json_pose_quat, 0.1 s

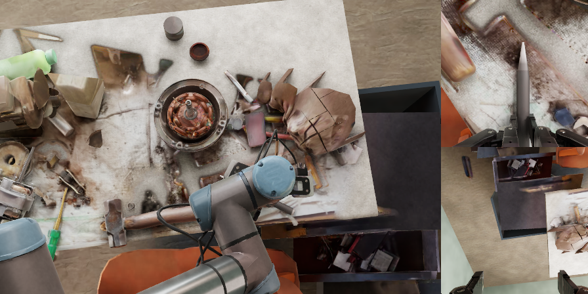R 375 -504 433, 48 -1 -88, 1 100 0, 88. L 421 -98 13, 0 0 -100, 91 -40 0, 17. Camera 274 -12 1276, 20 1 -98, 5 -100 0
{"right": {"position": [0.375, -0.504, 0.433], "rotation": [0.247, 0.005, 0.969, -0.001], "gripper": 0.088}, "left": {"position": [0.421, -0.098, 0.013], "rotation": [0.001, -0.838, -0.546, 0.000], "gripper": 0.017}}

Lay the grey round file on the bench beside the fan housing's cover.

{"left": {"position": [0.422, -0.096, 0.026], "rotation": [0.002, -0.836, -0.548, 0.000], "gripper": 0.000}}
